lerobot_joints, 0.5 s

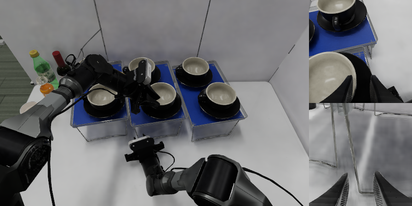R joints 63 135 -64 51 -52 -22, 360 69 39, 88 33 -35, 35 -94 1, 29. L joints -19 114 -101 -49 68 90, 394 8 239, 2 -76 -65, -100 4 -8, 21. Camera 1 8 732, 61 0 -79, 0 -100 0
{"right_j1.pos": 62.5, "right_j2.pos": 135.5, "right_j3.pos": -63.6, "right_j4.pos": 51.3, "right_j5.pos": -52.2, "right_j6.pos": -22.2, "right_grip.pos": 29, "left_j1.pos": -19.0, "left_j2.pos": 113.6, "left_j3.pos": -100.9, "left_j4.pos": -49.4, "left_j5.pos": 67.5, "left_j6.pos": 89.7, "left_grip.pos": 21}

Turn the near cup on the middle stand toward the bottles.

{"right_j1.pos": 62.5, "right_j2.pos": 121.0, "right_j3.pos": -46.3, "right_j4.pos": 48.8, "right_j5.pos": -50.7, "right_j6.pos": -18.1, "right_grip.pos": 29, "left_j1.pos": -16.4, "left_j2.pos": 97.8, "left_j3.pos": -83.0, "left_j4.pos": -46.0, "left_j5.pos": 58.3, "left_j6.pos": 78.9, "left_grip.pos": 22}
